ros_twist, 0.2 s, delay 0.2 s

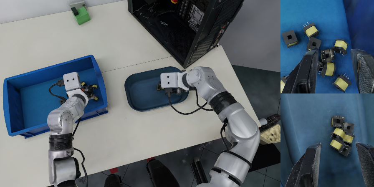R 378 -195 86, 31 35 -88, 95 -20 25, 34. L 452 119 75, 69 -17 -70, -6 -98 18, 33. Camera 118 -9 761, 35 -9 -93, -25 -97 0

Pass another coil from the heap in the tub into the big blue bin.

right_twist: {linear: {x: 0.001, y: 0.009, z: 0.002}, angular: {x: 0.00, y: 0.01, z: 0.02}}
right_gripper: {position: 0.035}
left_twist: {linear: {x: 0.000, y: 0.000, z: 0.000}, angular: {x: 0.00, y: 0.00, z: 0.00}}
left_gripper: {position: 0.033}
